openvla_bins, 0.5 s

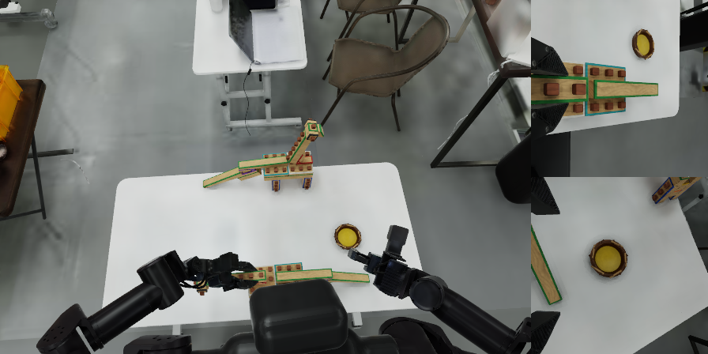R 330 256 1244, -1 1 100, 95 32 1, 102. L -41 320 1242, 71 26 66, 9 89 -45, 31. Camera 1464, -1 -45 -89

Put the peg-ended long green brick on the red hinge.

128 128 128 128 128 128 251 126 132 133 128 128 128 0
